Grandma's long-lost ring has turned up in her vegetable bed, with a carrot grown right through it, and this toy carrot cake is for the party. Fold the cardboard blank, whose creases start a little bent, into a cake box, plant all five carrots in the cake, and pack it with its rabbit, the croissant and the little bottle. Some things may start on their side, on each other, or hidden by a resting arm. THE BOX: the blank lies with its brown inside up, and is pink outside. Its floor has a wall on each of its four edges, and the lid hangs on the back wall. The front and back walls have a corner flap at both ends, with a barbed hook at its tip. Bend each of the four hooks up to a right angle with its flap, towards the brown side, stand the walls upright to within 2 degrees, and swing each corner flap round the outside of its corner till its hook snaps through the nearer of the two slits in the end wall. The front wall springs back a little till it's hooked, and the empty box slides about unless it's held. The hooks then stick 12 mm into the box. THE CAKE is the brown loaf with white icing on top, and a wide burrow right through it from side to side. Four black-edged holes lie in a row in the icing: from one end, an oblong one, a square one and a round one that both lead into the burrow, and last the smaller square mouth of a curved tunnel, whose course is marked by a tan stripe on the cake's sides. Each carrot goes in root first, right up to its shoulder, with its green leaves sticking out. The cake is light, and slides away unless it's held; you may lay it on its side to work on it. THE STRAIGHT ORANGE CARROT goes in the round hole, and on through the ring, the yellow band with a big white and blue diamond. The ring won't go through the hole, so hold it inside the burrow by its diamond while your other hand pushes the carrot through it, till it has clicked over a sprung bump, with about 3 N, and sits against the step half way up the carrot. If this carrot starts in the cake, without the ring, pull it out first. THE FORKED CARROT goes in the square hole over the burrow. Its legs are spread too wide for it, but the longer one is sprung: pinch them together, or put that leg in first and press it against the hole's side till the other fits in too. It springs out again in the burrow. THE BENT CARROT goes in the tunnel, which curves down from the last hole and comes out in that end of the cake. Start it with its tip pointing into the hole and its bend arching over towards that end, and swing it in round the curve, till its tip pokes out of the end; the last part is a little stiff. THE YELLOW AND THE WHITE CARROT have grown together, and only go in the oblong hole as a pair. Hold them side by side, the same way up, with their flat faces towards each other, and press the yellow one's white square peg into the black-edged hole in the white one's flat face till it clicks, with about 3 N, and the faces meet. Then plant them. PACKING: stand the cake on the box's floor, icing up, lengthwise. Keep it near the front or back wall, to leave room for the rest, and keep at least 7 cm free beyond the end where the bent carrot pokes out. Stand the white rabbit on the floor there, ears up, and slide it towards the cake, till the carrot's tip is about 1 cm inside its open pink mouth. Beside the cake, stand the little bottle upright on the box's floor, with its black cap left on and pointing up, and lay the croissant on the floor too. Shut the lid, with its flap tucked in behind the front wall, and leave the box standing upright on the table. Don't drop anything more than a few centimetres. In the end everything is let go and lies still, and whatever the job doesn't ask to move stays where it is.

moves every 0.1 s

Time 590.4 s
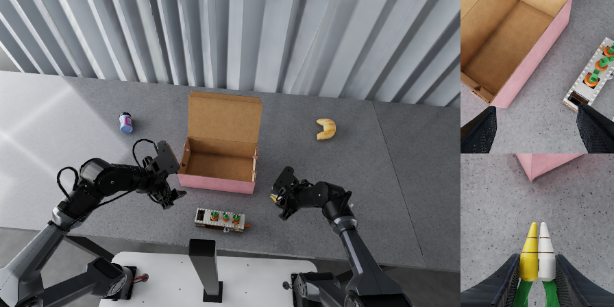C556 R548689335468589532561494579029 L472656329546580538547514413069

R477462526511528510500 L562526484498534509500
R473456528513529515500 L565533481498536509500
R474456524513525517500 L555532479498531507500
R475458520512520517500 L547526481499526505500
